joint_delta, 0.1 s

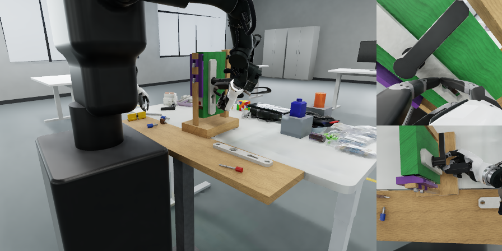R joints 78 -15 -38 59 35 24 5, 435 -16 181, -16 99 0, 70 11 -71, 0, tips -3 126 200, -3 148 204, -13 120 143, -34 125 145, -52 130 146. L joints -46 53 15 -84 52 38 36, 341 448 27, 17 -19 -97, 74 67 -1, 25, tips 11 113 206, 12 158 210, 20 120 144, 41 126 145, 59 131 145. Camera -231 -769 348, 55 78 -30, 81 -58 -1

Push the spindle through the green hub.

Rt500500500i500500500 L507488497516498500494498t500500500i500500500m500500500
